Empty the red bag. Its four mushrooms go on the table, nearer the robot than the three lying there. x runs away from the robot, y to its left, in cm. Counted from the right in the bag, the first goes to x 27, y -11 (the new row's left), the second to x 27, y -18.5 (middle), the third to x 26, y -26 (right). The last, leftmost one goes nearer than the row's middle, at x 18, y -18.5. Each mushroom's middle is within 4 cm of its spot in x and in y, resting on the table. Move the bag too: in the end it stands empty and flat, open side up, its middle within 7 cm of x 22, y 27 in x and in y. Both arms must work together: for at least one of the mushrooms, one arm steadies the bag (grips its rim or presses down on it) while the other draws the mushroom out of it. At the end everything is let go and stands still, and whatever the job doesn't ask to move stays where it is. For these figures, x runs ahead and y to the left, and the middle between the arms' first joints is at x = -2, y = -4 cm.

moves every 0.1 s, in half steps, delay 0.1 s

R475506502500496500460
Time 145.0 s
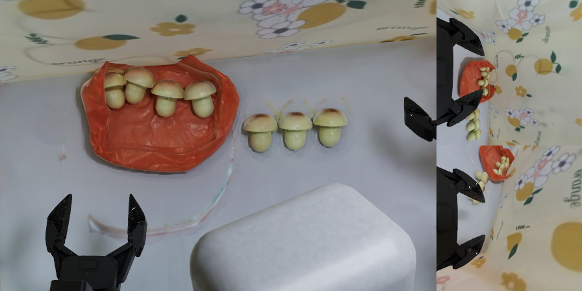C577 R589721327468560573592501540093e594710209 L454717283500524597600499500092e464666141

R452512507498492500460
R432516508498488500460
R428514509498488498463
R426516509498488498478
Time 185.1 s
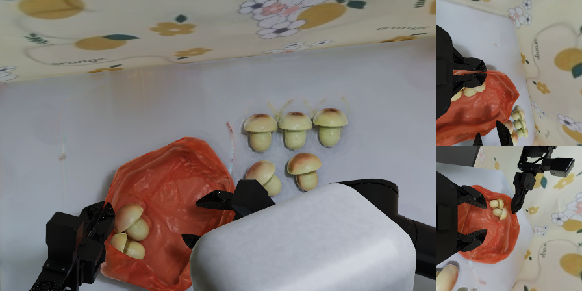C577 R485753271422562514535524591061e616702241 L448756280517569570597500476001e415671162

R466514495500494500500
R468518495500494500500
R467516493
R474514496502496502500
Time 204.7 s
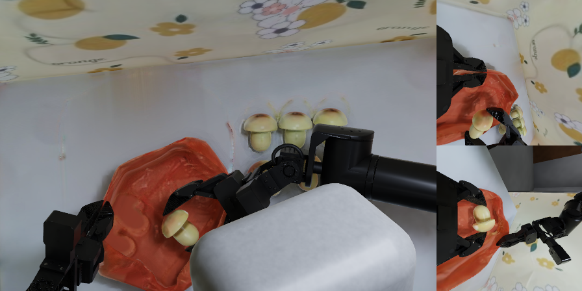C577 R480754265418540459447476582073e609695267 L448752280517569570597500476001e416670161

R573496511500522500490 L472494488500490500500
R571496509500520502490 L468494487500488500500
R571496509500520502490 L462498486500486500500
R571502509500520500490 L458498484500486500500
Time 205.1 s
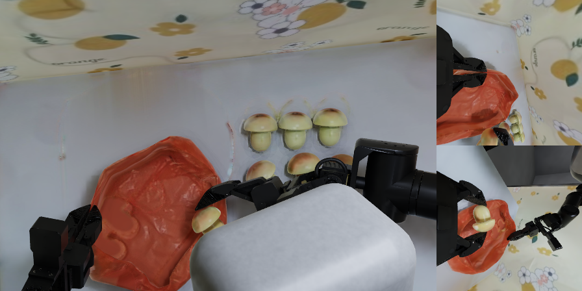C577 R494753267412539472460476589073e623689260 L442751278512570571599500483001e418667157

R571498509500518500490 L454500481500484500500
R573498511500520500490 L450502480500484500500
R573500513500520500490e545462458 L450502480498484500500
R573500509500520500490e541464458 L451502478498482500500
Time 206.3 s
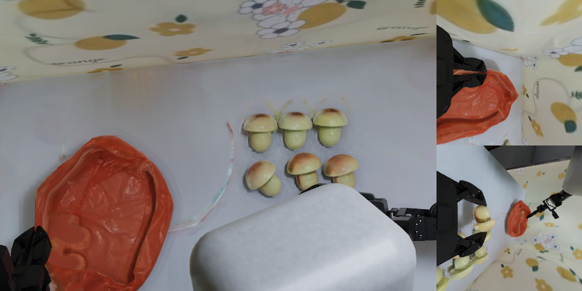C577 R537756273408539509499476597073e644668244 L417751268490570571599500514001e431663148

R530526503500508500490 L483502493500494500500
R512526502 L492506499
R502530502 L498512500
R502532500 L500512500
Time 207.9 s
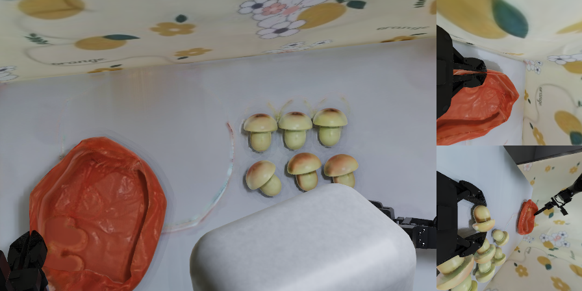C577 R543772273409539513504476597073e639679242 L414756266487570571598500518001e432665148

hold
R500500502500502500521 L500502500500500500540
R500500502500502498521 L500500500500500500540
R500500500500502498519 L500498500500500500535
R500496500500500502509 L500498502500500500517
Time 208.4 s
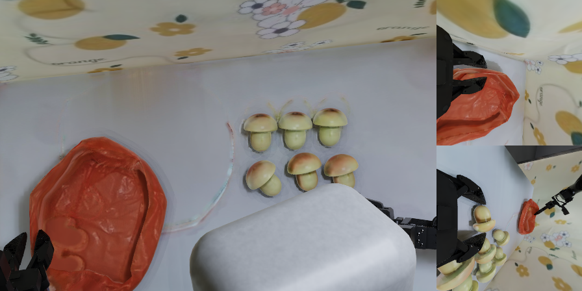C577 R543772273409539514504476597087e639679242 L414756266487570571598500518030e432665148

L500498502500500500506
hold
R498498502
hold
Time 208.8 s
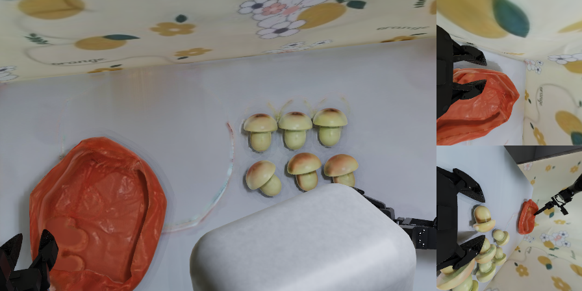C577 R543772273409539513504476597093e639679242 L414756266487570571598500518040e432665148

hold
R510480500 L501486494
R519460497 L502470488
R535436493 L504452476
R542420490 L505440470
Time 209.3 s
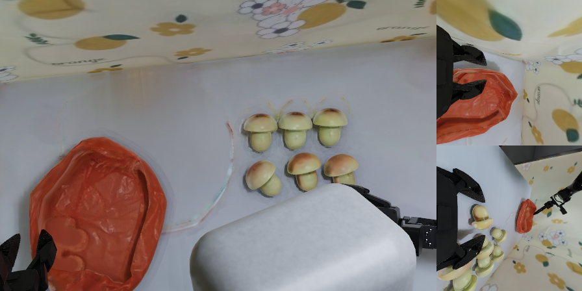C577 R545766273409539514505476597093e641674242 L415752265487569571598500518040e433662146

R548414491 L503436466
R544412490 L503436466
R527448494 L501462478
R509484495 L499486492
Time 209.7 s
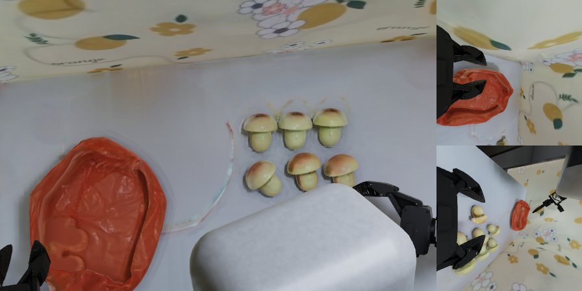C577 R554750272409539514505476597093e648658242 L416740260488570571598500518040e437651142

R499500496
hold
hold
hold
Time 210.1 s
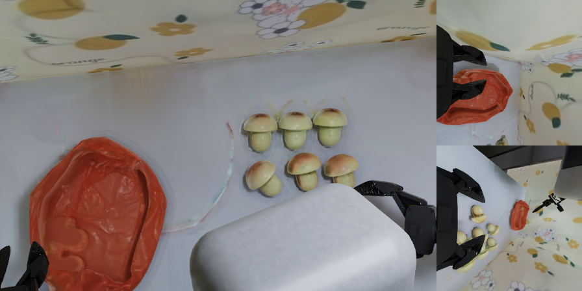C577 R554749272409539514505476597093e648656242 L416739260487570571598500518040e438650141

hold
hold
hold
hold
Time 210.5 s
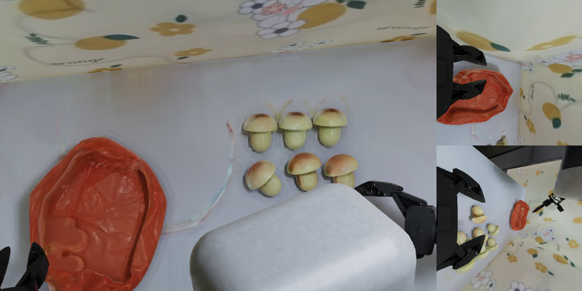C577 R554749272409539514504476597093e648656242 L416739259487570570598500518040e438650141

hold
hold
hold
hold
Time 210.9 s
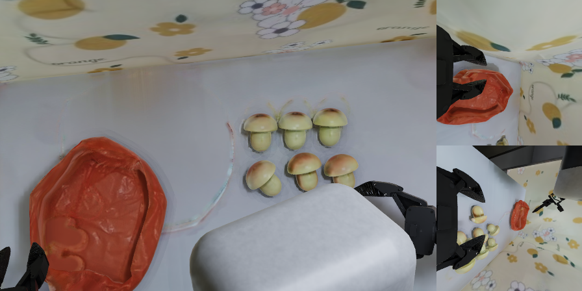C577 R554749272409539514504476597093e648656242 L416739259487570570598500518040e438650141

done
